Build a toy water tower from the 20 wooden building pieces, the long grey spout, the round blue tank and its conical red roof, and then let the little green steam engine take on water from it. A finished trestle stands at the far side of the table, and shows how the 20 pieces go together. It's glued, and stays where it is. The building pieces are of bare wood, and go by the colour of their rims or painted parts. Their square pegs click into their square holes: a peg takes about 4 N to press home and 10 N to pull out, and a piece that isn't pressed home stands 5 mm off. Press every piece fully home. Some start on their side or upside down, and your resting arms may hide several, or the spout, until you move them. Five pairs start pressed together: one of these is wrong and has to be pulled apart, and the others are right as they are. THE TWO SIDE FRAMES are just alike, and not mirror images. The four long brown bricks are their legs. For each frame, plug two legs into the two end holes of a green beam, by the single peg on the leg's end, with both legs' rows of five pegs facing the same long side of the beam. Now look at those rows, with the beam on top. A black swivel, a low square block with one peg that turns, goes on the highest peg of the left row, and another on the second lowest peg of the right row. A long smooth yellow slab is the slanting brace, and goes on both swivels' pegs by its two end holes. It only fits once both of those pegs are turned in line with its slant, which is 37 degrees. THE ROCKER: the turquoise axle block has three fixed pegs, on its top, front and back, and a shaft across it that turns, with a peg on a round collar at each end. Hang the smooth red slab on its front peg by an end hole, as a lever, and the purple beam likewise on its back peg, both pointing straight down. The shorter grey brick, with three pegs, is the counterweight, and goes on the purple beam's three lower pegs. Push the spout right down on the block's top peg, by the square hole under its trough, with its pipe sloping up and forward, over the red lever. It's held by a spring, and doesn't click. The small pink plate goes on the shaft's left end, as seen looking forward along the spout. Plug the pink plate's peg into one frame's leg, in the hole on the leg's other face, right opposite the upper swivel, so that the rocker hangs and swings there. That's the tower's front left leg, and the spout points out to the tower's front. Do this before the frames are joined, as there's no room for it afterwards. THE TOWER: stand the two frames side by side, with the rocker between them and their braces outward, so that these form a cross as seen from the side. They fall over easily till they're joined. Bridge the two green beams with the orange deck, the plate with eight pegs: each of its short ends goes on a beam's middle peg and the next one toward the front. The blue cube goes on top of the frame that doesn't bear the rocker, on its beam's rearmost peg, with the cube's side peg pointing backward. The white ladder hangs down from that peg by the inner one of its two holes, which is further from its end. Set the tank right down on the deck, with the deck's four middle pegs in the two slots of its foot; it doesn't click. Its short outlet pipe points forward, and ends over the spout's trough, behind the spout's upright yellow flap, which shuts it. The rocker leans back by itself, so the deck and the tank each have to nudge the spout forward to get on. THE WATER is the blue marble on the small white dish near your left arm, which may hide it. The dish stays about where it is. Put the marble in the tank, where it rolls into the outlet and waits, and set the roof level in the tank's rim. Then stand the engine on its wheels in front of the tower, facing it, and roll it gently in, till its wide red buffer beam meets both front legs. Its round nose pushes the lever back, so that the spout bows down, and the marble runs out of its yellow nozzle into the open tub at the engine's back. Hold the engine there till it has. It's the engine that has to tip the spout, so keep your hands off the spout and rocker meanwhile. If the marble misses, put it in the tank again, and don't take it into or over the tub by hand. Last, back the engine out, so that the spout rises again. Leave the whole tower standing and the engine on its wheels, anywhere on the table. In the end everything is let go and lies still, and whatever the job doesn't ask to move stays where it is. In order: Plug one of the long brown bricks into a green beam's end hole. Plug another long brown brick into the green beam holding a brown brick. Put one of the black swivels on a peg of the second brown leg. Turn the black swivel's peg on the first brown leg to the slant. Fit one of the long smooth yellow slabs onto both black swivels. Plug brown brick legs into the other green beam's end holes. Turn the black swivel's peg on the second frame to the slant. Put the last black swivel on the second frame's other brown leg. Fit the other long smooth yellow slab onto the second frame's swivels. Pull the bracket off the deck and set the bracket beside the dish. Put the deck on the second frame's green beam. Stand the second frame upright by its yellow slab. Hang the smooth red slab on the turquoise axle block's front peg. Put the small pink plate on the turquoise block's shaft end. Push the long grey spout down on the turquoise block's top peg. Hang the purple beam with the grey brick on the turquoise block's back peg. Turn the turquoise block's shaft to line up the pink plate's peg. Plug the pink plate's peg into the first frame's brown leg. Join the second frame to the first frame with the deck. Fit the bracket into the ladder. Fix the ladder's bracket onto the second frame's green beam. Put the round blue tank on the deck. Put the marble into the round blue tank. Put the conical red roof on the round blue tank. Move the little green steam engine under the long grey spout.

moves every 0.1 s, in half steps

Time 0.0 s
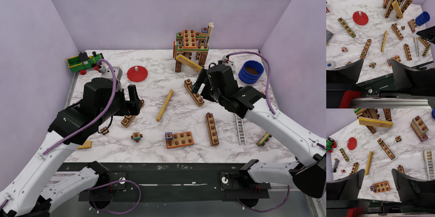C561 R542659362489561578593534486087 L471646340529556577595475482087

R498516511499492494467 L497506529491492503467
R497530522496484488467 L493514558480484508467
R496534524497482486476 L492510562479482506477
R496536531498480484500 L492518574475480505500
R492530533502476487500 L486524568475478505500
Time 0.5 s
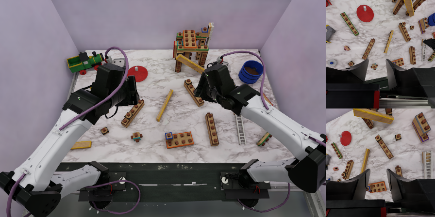C561 R542666363488566574596527491054 L470651350519568571598480493054

R491522535505476489500 L482506560482480502500
R493524536505474489500 L480512566480478501500
R493526536503474488500 L477526564477478502500
R493524536505474489500 L474528564477478502500
R492526538506474487500 L472536563477478502500
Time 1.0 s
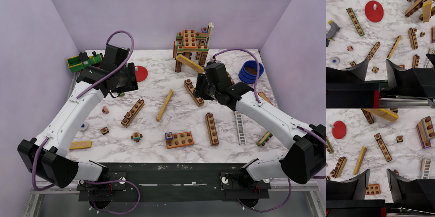C561 R543673368484570570598519503054 L466657364507578562598484509054

R493526536508472488500 L469540561476478501500
R495526537508472488500 L466540562476478501500
R498528539507472490500 L463546559476476501500
R498528539507472490500 L460550553476478501500
R498526539508470491500 L458552549476478501500
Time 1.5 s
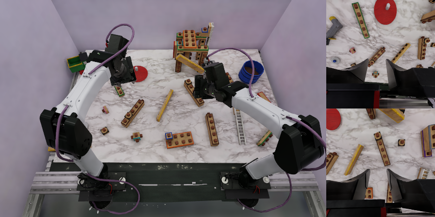C561 R544681372480572566598512517054 L460667377497587549596489524054

R497528537509470489500 L456554545476478501500
R500528536511470491500 L454556544477478499500
R499528538511470491500 L453560538477478499500
R501528539511470491500 L451564534477478499500
R500530540510470492500 L451564530477478499500
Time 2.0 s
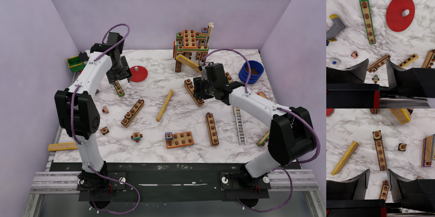C561 R545689377475574563595506531054 L451680387491593535593495537054

R499528538512470493500 L455560525478480500500
R498518532511476495500 L467542514484484499500
R495516530511480498500 L476536508488488499500
R489512531513484499500 L482530502491490499500
R489514531512488501500 L483530503494490498500
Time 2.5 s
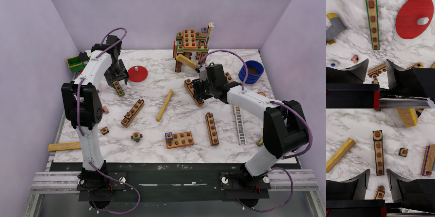C561 R546695380471574561591502541054 L446690390488596526590499544054

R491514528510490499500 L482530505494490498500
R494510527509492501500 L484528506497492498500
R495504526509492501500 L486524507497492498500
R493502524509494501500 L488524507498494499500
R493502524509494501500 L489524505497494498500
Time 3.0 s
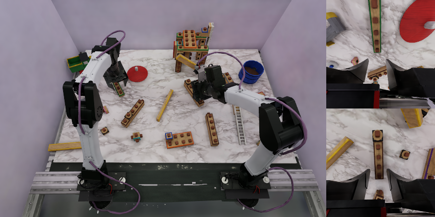C561 R546698382470574560590501544054 L444694391488596523589500546054

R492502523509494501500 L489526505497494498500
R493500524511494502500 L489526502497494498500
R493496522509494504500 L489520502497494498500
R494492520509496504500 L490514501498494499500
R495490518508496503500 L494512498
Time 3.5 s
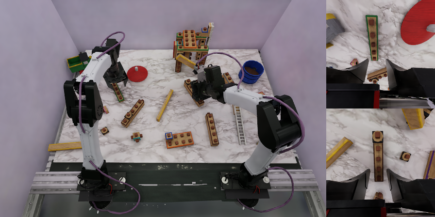C561 R545700383469574560589501545054 L444696392488597523588500547054

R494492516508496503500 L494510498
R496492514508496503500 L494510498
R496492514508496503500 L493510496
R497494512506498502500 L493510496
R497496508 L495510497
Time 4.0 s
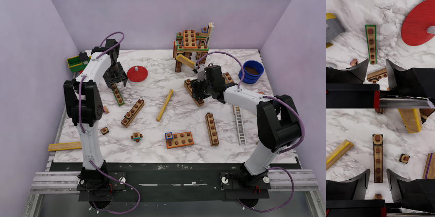C561 R545699385468572562589500546054 L443697392488597523587500548054

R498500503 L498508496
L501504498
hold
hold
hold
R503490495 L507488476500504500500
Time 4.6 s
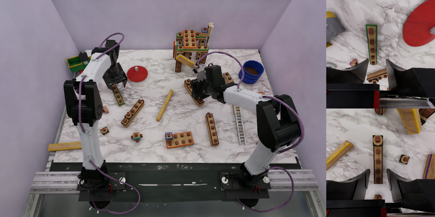C561 R545699385468572562589500546054 L443698391488597521587500549054

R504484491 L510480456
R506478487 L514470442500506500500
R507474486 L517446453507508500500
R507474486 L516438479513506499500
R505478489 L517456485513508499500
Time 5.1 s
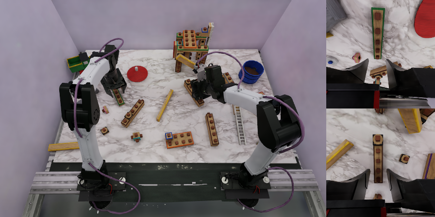C561 R545699385468572562589500546054 L443697382488598518587502549054

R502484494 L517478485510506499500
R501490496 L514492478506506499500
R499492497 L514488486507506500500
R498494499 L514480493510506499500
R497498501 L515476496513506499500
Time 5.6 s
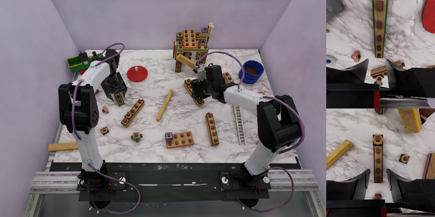C561 R545699385468572562589500546054 L443701378488598516588503548054

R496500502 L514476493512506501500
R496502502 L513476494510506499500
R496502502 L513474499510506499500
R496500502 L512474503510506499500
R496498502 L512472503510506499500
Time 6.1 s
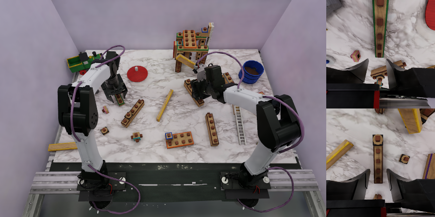C561 R545699385468572562589500546054 L444701377488598517588502548054

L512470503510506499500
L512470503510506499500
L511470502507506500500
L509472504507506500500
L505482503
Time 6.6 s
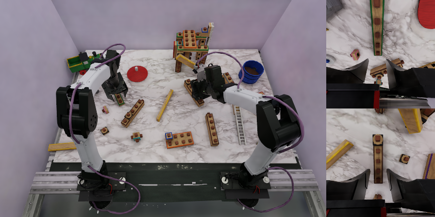C561 R545699385468572562589500546054 L445698377489597521589500546054

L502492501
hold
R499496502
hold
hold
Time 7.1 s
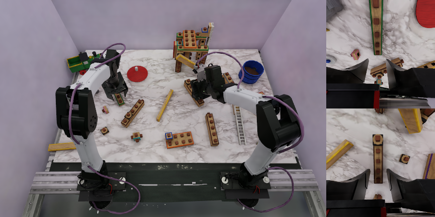C561 R545699385468572562589500546054 L445698377489597522589500545054

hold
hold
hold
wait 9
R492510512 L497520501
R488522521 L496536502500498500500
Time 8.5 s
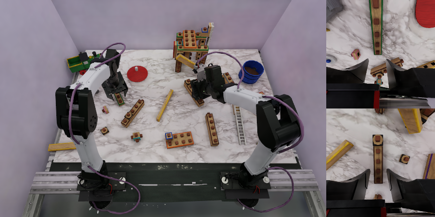C561 R545699385468572562589500546054 L445697377489597522589500545054

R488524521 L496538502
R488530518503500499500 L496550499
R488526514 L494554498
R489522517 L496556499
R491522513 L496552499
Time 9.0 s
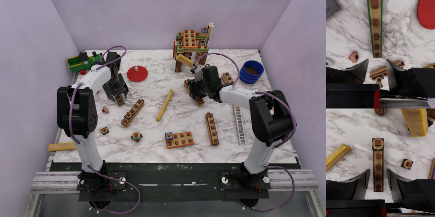C561 R543703389468571563589500546054 L445701378489597523589500545054

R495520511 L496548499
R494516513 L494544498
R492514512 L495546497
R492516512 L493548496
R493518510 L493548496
